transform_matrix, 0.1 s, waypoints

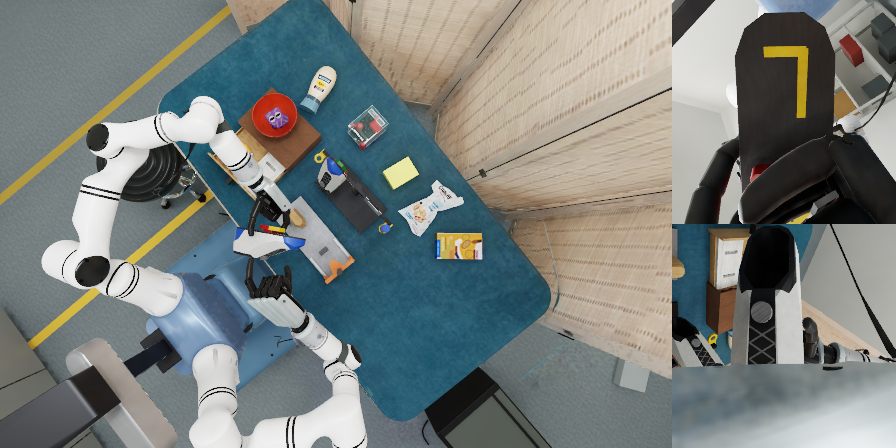R 281 -12 406, 25 81 -53, -34 59 74, 89, tips -32 50 140, -35 154 137, -30 80 72, -46 83 66, -64 89 60. L 307 63 344, -66 -74 12, 40 -48 -78, 68, tips 36 60 138, 39 142 136, 32 81 71, 49 85 65, 65 90 57. Camera 438 -59 1235, 2 3 -100, 78 -63 -1
right matrix: -0.909 -0.337 0.246 0.281 0.003 0.585 0.811 -0.012 -0.417 0.738 -0.531 0.406; gripper: 0.089; thumb: -0.032 0.050 0.140; index: -0.035 0.154 0.137; middle: -0.030 0.080 0.072; ring: -0.046 0.083 0.066; little: -0.064 0.089 0.060
left matrix: -0.638 0.400 -0.658 0.307 0.469 -0.476 -0.744 0.063 -0.610 -0.784 0.116 0.344; gripper: 0.068; thumb: 0.036 0.060 0.138; index: 0.039 0.142 0.136; middle: 0.032 0.081 0.071; ring: 0.049 0.085 0.065; little: 0.065 0.090 0.057

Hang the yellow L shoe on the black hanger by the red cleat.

right matrix: -0.914 -0.328 0.240 0.281 0.003 0.587 0.810 -0.012 -0.407 0.740 -0.535 0.406; gripper: 0.096; thumb: -0.032 0.051 0.140; middle: -0.029 0.080 0.072
left matrix: -0.668 0.362 -0.650 0.301 0.446 -0.505 -0.739 0.062 -0.596 -0.784 0.176 0.355; gripper: 0.022
